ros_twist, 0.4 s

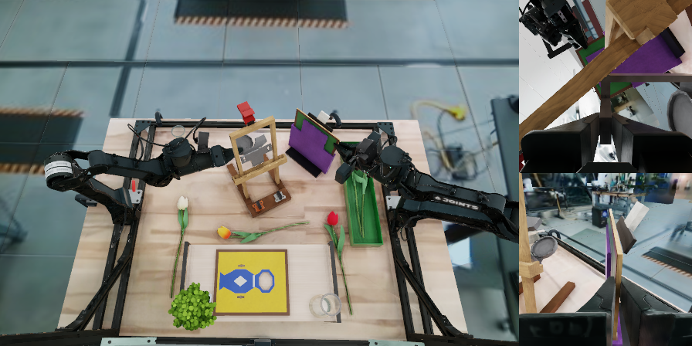R 177 -226 197, 67 72 -17, 73 -68 0, 4. L 154 79 198, 36 -93 -7, 42 23 -88, 10. Camera -311 7 1040, 42 1 -91, 1 -100 0

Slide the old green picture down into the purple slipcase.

right_twist: {linear: {x: 0.001, y: -0.002, z: -0.037}, angular: {x: 0.00, y: 0.00, z: 0.00}}
right_gripper: {position: 0.000}
left_twist: {linear: {x: 0.000, y: 0.000, z: 0.000}, angular: {x: 0.00, y: 0.00, z: 0.00}}
left_gripper: {position: 0.000}
